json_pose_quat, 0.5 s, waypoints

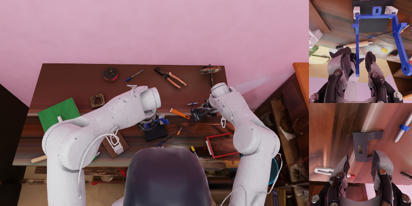R 561 -300 35, 12 5 -99, 92 36 12, 42. L 430 32 179, 1 -1 -100, 30 -95 1, 25. Camera 78 14 1111, 45 -2 -90, -1 -100 1
{"right": {"position": [0.561, -0.300, 0.035], "rotation": [0.035, 0.562, 0.825, 0.052], "gripper": 0.042}, "left": {"position": [0.430, 0.032, 0.179], "rotation": [0.005, 0.988, 0.154, 0.004], "gripper": 0.025}}

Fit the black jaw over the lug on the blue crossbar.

{"right": {"position": [0.562, -0.298, 0.014], "rotation": [0.033, 0.561, 0.825, 0.052]}, "left": {"position": [0.430, 0.033, 0.148], "rotation": [-0.002, 0.989, 0.149, 0.007], "gripper": 0.024}}
